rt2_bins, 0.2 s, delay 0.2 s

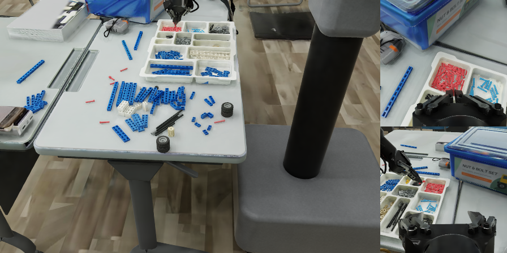R 290 -334 122, 78 19 -60, 23 -97 -1, 88. L 453 -211 57, 17 -53 -83, -94 -35 3, 3. Camera 326 934 568, 5 -77 -64, -100 -7 0

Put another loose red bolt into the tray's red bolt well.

0 128 128 128 128 128 128 0 129 123 124 128 127 123 255
